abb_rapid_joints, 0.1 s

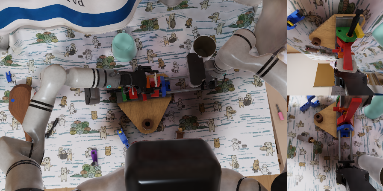R joints 48 87 -125 -78 -115 -85 -231, 336 -211 51, -1 2 -100, 100 6 -1, 16. L joints -28 -108 98 74 91 71 76, 326 -21 140, 5 -86 -50, 100 5 0, 52. Camera 109 28 964, 20 -1 -98, -7 -100 0
T_ROB_R: MoveAbsJ [47.9,87.4,-124.6,-77.9,-115.0,-85.2,-230.6], vmax, fine, tool0;
T_ROB_R: g_MoveTo 15.8;
T_ROB_L: MoveAbsJ [-28.1,-107.7,98.2,74.0,90.6,71.2,76.3], vmax, fine, tool0;
T_ROB_L: g_MoveTo 51.6;

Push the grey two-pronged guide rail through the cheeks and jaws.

T_ROB_R: MoveAbsJ [48.2,87.8,-124.6,-77.7,-115.1,-85.3,-230.3], vmax, fine, tool0;
T_ROB_R: g_MoveTo 0.0;
T_ROB_L: g_MoveTo 11.0;
